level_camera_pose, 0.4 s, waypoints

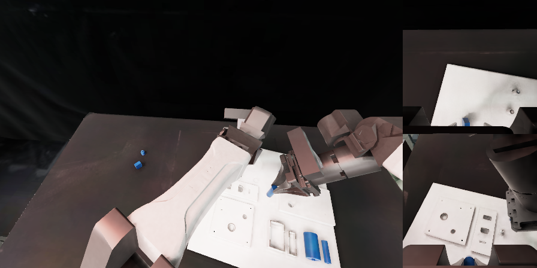R 202 420 165, -71 71 2, 2 0 100, 12. L 117 482 291, 11 77 62, 99 -5 -11, 38. Camera 550, 2 78 63, 100 -2 0
R550605291429571502502500600012 L529620323511577562599495489038

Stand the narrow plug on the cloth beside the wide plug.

R550605291429571502502500600000 L528629323507580560600499491038
